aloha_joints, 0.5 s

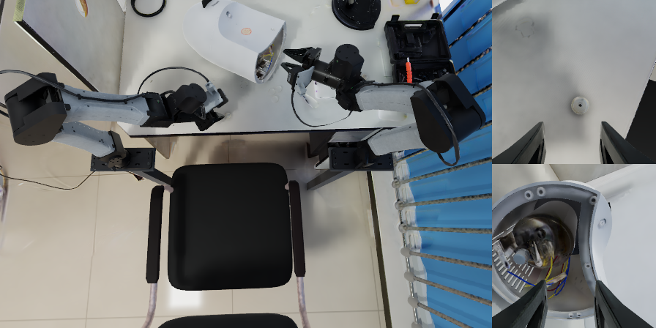R joints 33 79 22 44 -25 -72, 273 -137 160, 50 84 -19, 43 -5 90, 41. L joints -68 82 34 0 -6 -6, 149 81 58, 35 -57 -74, -86 -51 -1, 44. Camera -209 -15 879, 22 0 -98, 0 -100 0
[-1.185, 1.440, 0.586, 0.007, -0.103, -0.112, 0.45, 0.575, 1.377, 0.380, 0.776, -0.445, -1.264, 0.42]

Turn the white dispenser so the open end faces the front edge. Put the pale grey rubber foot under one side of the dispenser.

[-1.185, 1.441, 0.579, 0.023, -0.097, -0.102, 0.44, 0.576, 1.357, 0.388, 0.816, -0.461, -1.270, 0.43]
